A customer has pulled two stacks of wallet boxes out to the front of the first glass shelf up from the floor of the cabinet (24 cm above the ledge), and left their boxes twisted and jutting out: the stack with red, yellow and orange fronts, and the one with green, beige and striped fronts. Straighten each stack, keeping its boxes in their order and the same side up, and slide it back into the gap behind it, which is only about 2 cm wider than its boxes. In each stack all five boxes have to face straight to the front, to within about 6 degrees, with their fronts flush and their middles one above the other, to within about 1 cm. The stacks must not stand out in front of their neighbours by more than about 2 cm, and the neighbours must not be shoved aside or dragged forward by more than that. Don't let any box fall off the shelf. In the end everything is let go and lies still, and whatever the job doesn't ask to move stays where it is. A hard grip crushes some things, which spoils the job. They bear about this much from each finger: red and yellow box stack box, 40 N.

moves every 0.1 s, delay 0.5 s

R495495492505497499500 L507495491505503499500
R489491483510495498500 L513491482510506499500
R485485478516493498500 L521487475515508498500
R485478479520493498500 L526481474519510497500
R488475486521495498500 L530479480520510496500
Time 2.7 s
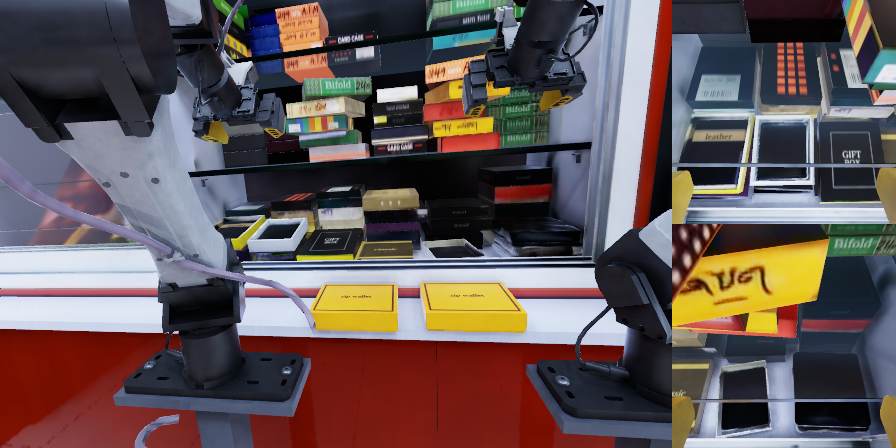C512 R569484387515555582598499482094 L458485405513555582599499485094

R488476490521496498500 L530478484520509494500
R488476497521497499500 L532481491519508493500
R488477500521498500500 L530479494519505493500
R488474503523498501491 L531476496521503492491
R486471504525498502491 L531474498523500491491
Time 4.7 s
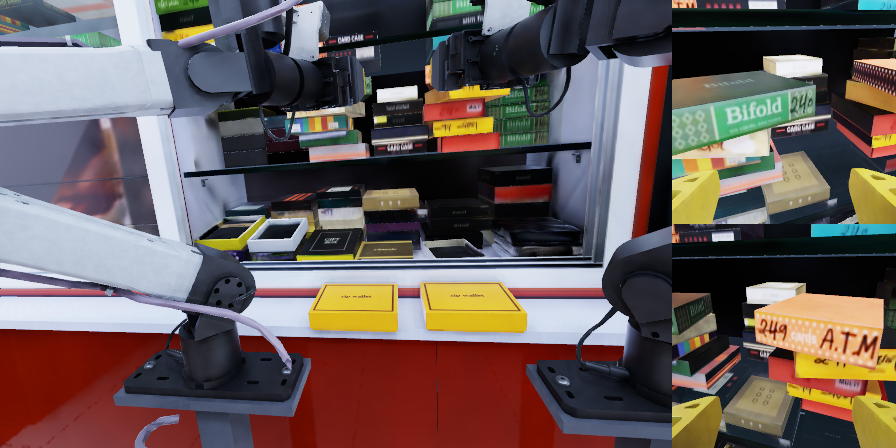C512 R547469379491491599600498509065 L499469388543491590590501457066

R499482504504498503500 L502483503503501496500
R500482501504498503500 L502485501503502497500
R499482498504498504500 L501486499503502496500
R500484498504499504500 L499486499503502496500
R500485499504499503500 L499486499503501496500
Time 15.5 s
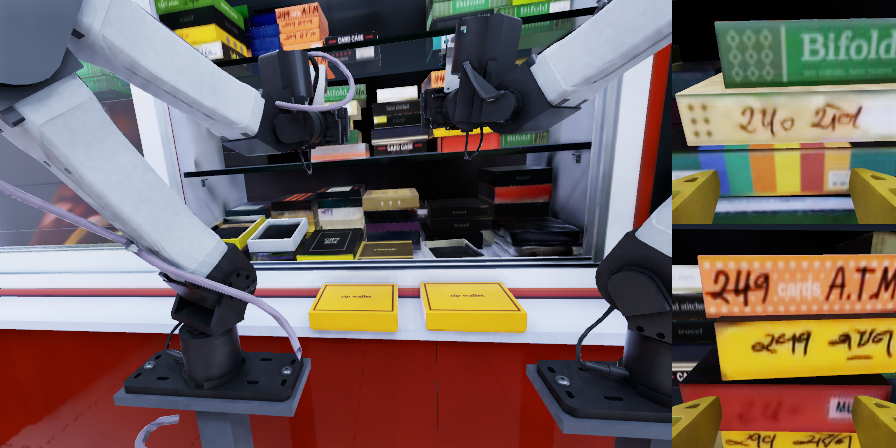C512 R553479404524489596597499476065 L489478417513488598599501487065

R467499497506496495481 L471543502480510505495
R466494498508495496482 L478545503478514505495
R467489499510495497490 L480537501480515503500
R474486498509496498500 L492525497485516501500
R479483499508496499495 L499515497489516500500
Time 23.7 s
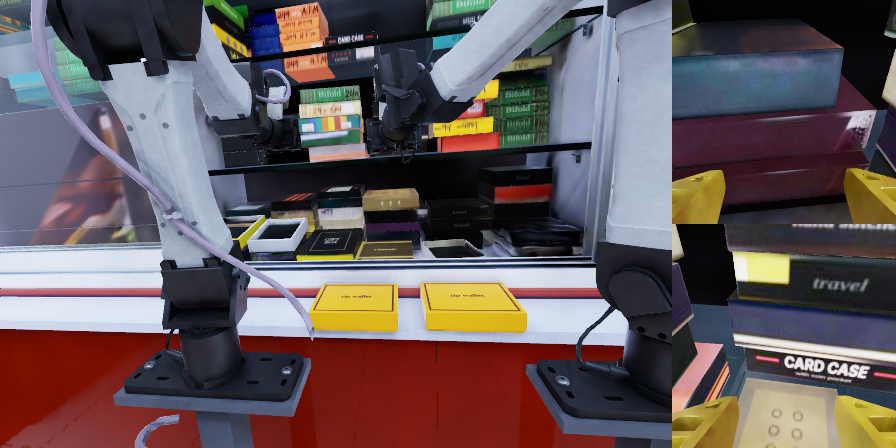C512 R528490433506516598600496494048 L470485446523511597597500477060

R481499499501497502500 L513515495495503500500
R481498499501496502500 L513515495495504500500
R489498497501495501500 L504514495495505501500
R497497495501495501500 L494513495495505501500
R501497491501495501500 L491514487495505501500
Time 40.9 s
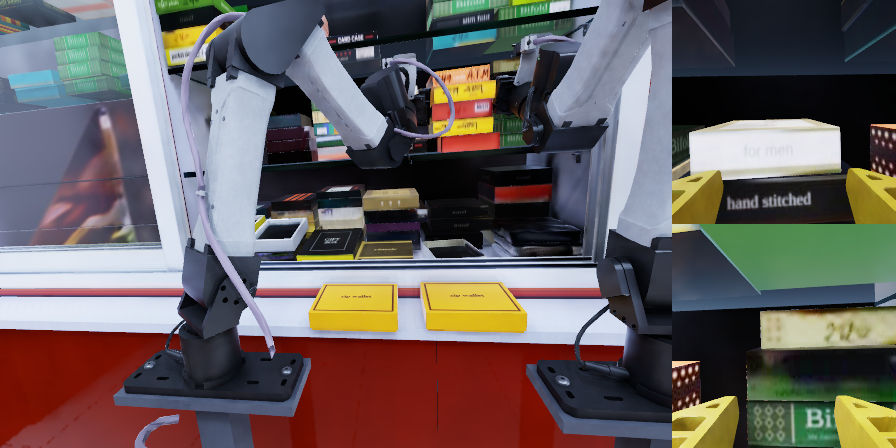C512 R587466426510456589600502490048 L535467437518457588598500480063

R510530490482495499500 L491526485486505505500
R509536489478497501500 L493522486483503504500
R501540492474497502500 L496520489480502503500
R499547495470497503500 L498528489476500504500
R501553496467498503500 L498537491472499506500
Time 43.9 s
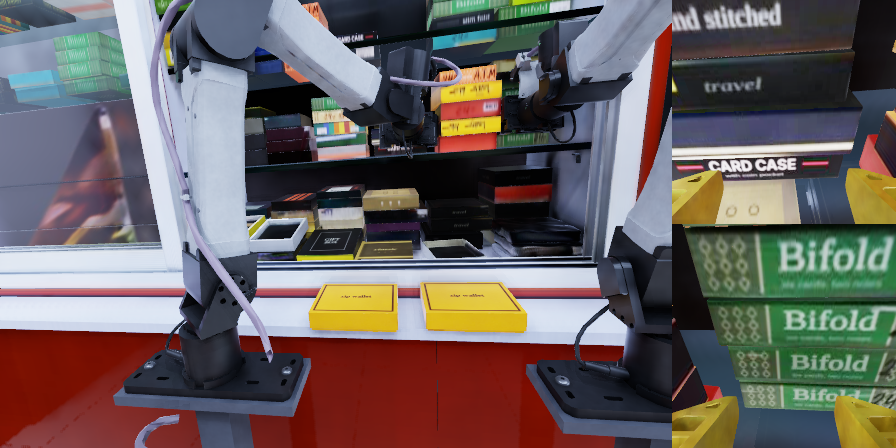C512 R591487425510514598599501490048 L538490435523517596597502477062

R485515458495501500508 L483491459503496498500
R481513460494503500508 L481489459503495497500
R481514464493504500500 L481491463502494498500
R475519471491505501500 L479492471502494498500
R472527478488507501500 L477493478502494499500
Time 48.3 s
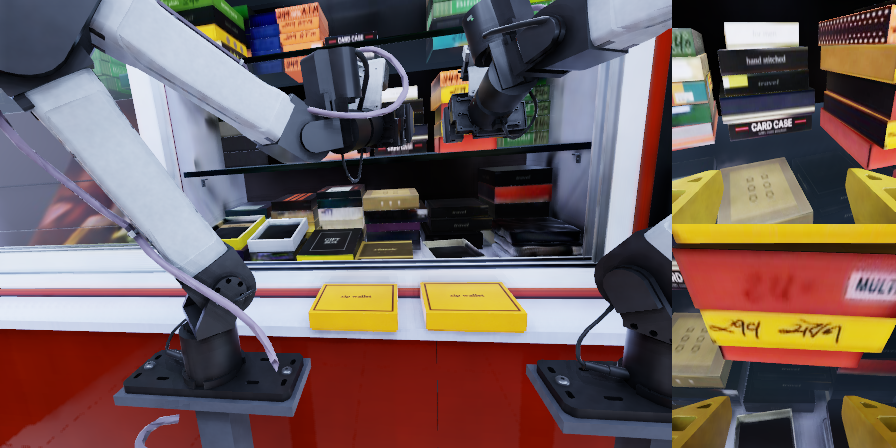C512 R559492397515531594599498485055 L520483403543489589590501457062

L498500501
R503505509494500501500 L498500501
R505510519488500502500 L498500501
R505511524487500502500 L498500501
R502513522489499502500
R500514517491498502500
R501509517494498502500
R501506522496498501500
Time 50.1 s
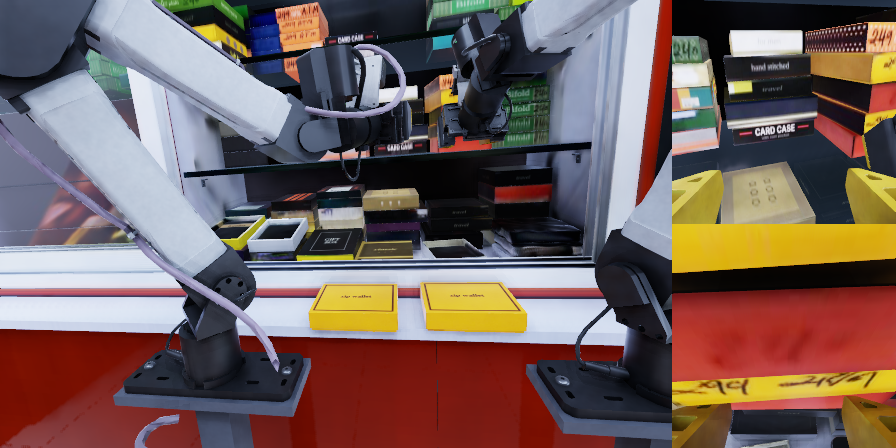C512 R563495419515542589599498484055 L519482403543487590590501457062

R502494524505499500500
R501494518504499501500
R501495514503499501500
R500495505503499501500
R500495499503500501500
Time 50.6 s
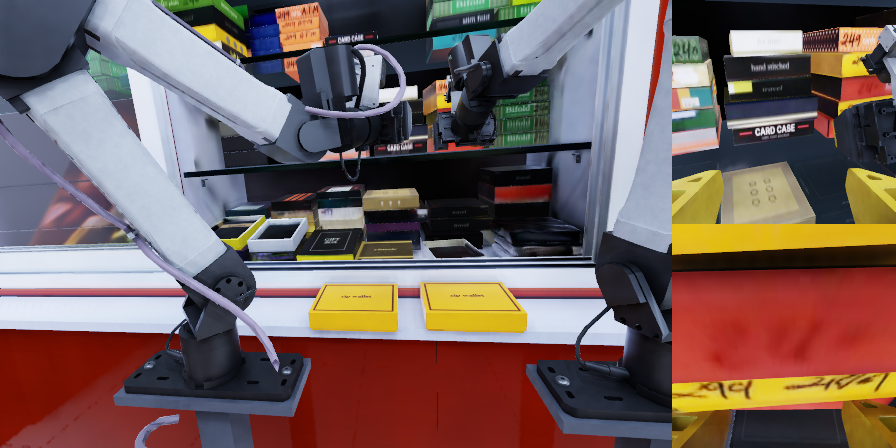C512 R565496432516536592599498484055 L519482403543487590590501457062

R498490491507500500500
R497485484510500500500
R498475484516500499500
R498466489519500498500
R500473501517500498500
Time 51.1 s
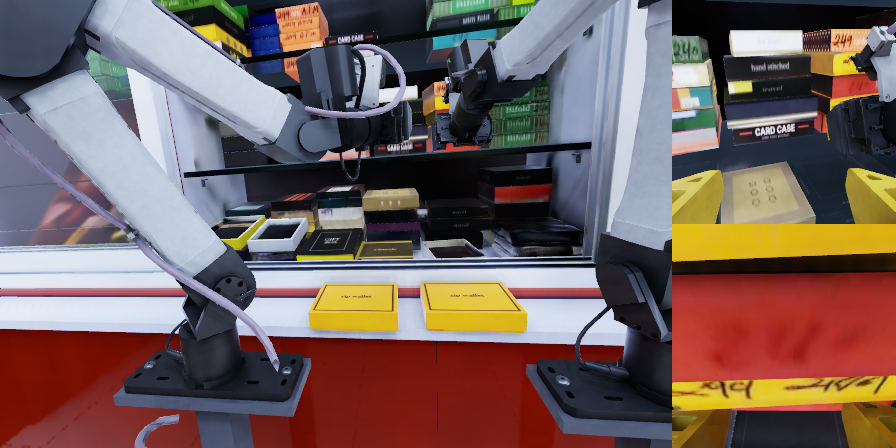C512 R565495436515535592599498484055 L519482403543487590590501457062

R501484508512500498500
R501494510507500498500
R501498511505500499500
R501502512503500499500
R502503513
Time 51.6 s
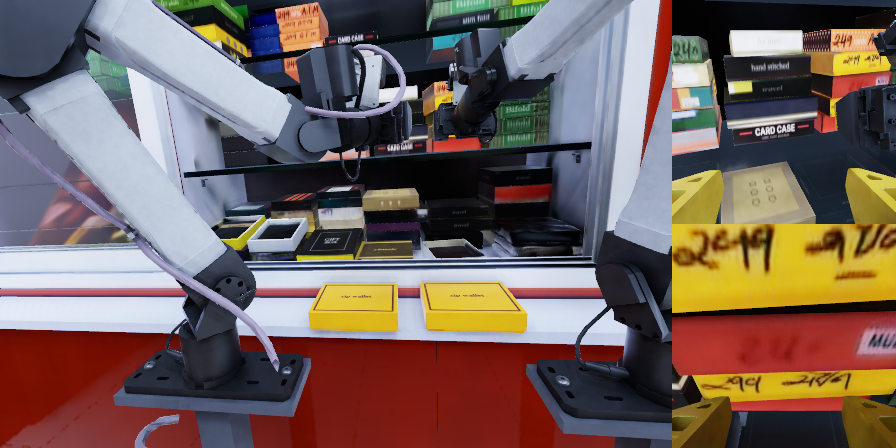C512 R565488432515521597599500485055 L519482403543487590590501457062

R502504512
R503504511501501499500
R503504510
R503505509
R503506508
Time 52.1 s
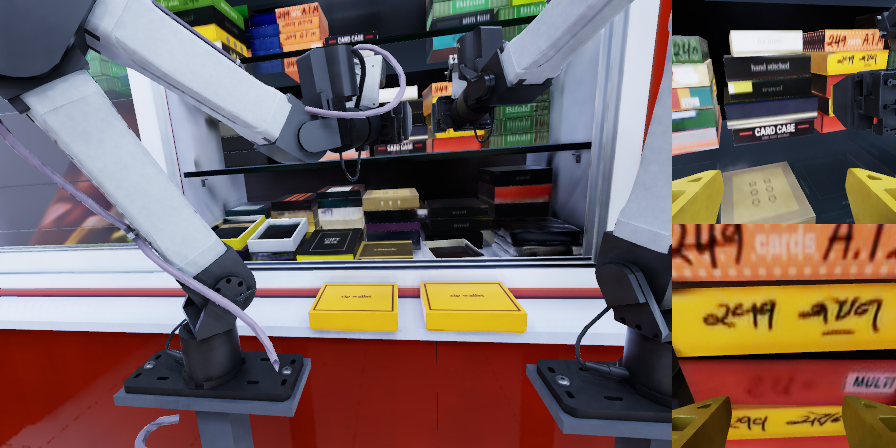C512 R564483434515511598599500485055 L519482403543487590590501457062

R503506506
R503507506
R503507506
R503506506
R503507506
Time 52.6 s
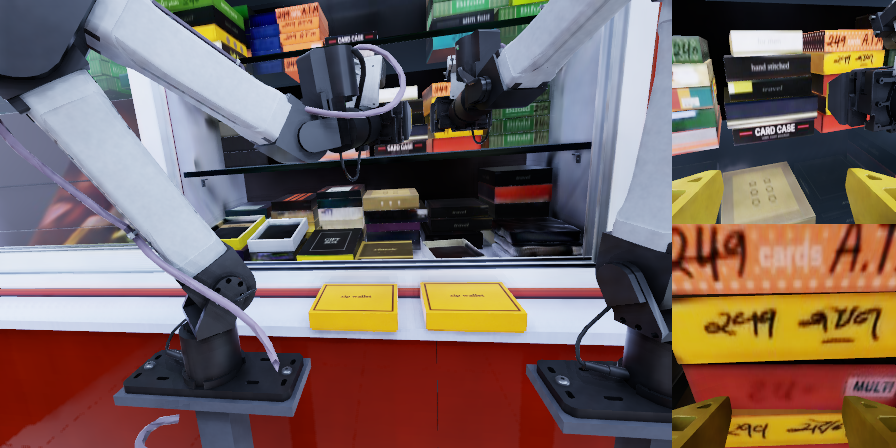C512 R564482436515508599599500485055 L519482403543487590590501457062

R503507506
R503506506
R503506506
R503506506
R503507506
R503507506
R503507505
R502507504
R502507504
R502507503
R502507503
R502511489499500500500
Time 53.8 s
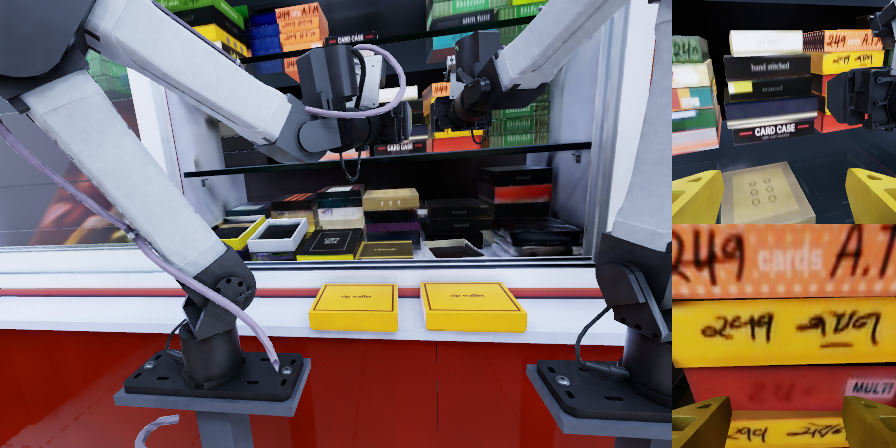C512 R564482437515508599599499485055 L519482403543487590590501457062

R502515475500500500500
R500517461501500499500
R497513453
R494499452504498500500
R491493451506497500500
R494497466504497500500
R493502467502496500500
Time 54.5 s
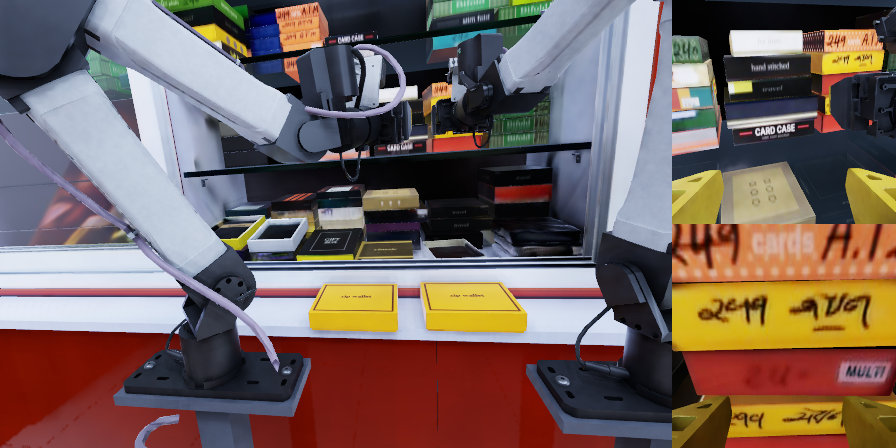C512 R565485434515508599599499485055 L519482403543487590590501457062

R492506465501493499500
R492509468500493499500
R491506466500491499500
R488508469499490499500
R486514468497489499500
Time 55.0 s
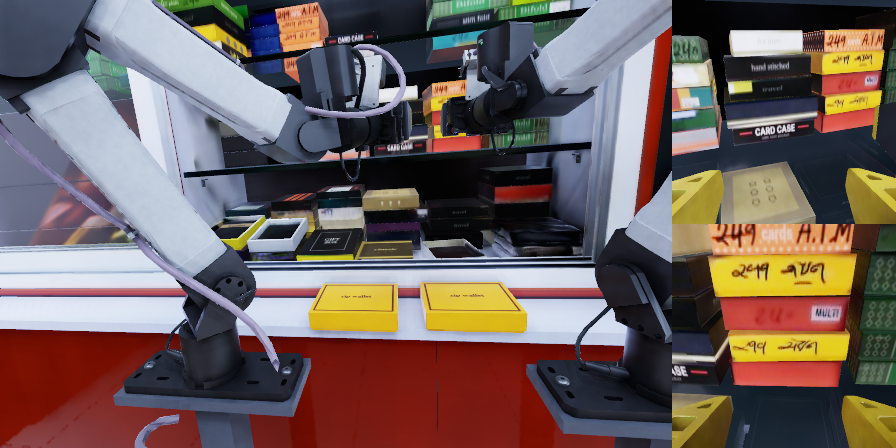C512 R564484417513503599599500487055 L519482403543487590590501457062

R486514472496489499500
R487515478495489498500
R488518482494490498500
R490521486493491498500
R491521488494493498500
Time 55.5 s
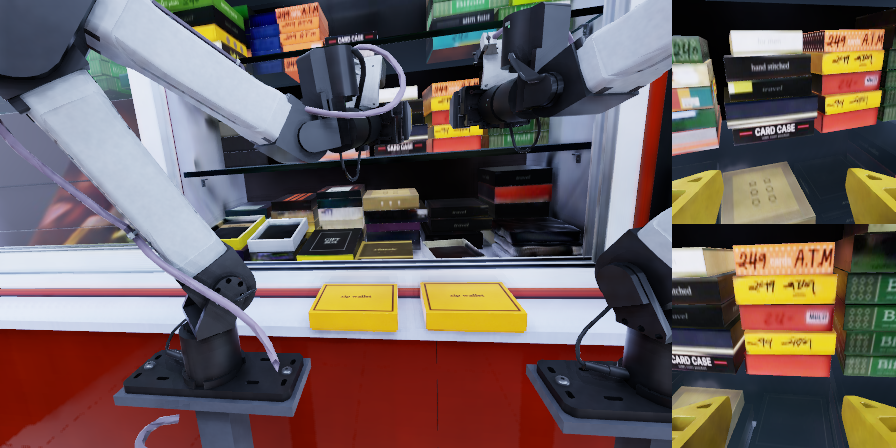C512 R563481404506496600600501494055 L519482403543487590590501457062

R492520490494494498500
R493519490494494499500
R493517490495494499500
R494516490495495499500
R495518494495496499500
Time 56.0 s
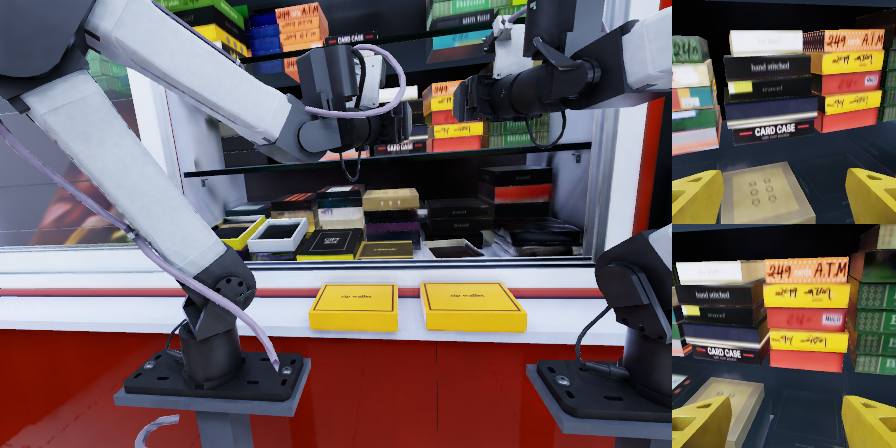C512 R560479396497494600600501503055 L519482403543487590590501457062

R496518497495497499500
R497519499495498499500
R498517498495498499500
R498518499495498499500
R498517499495498499500
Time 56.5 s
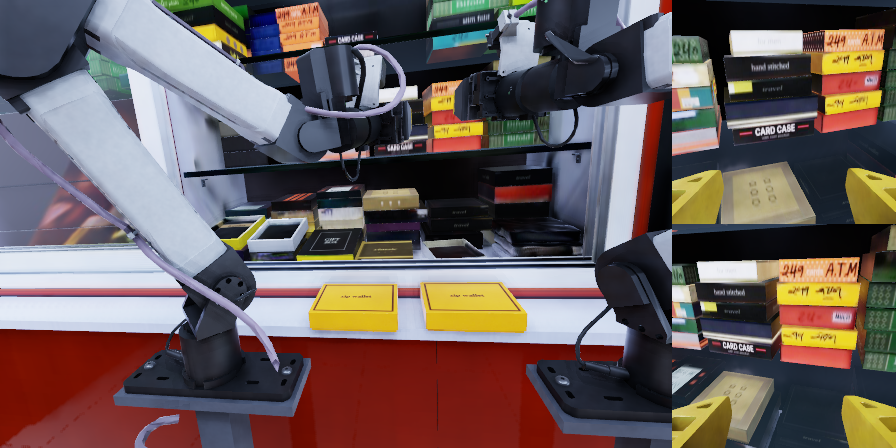C512 R559478392492494599600500508055 L519482403543487590590501457062

R497516499496498499500
R497516498496499499500
R498515499496499499500
R498515498496499500500
R498515499496499500500
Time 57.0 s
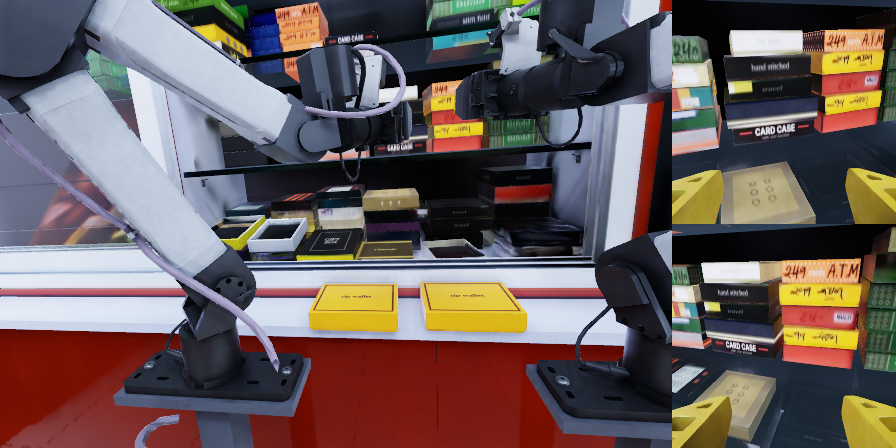C512 R559478392491493599600500509055 L519482403543487590590501457062

R498515498496499500500
R498515498496499500500
R498515498496499500500
R498515499496499500500
R498515499496499500500
R498513499496499500500
R498510499497499500500
R498510499497499500500
R498509499
R499509499
R499509499
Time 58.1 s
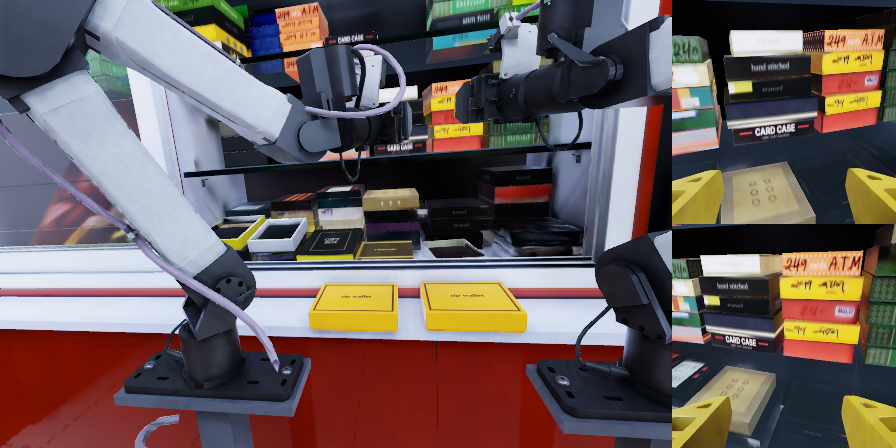C512 R559480392490495599600500510055 L519482403543487590590501457062

R498509499
R498508499
R498508499
R498508499
R498508498
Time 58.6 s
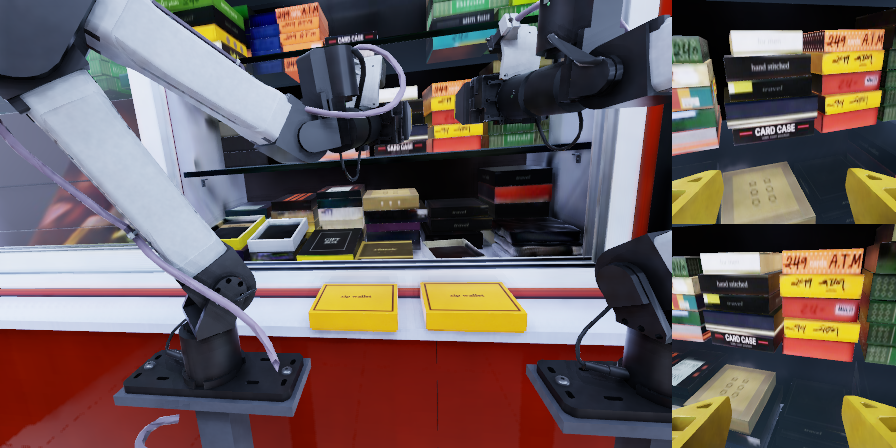C512 R559480392490495599600500510055 L519482403543487590590501457062

R498508498
R498508499
R498509499
R498508499
R498508499
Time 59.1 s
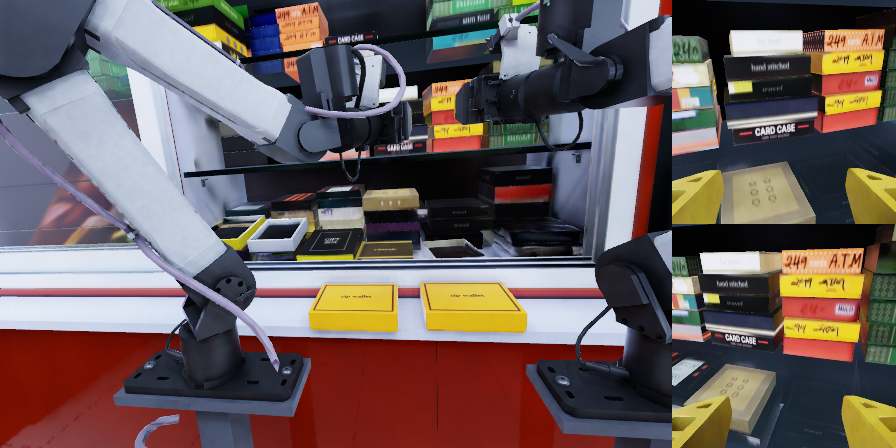C512 R559480392490496599600500510055 L519482403543487590590501457062

R498508499
R498508499
R499508499
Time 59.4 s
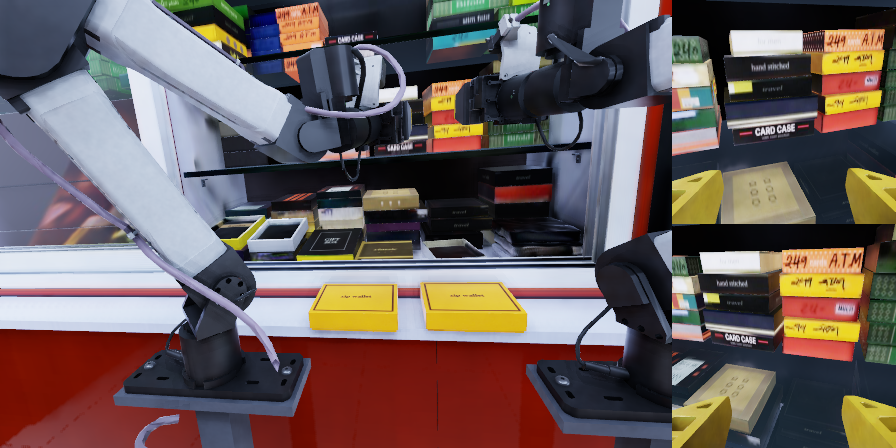C512 R559480392490496599600500510055 L519482403543487590590501457062

done
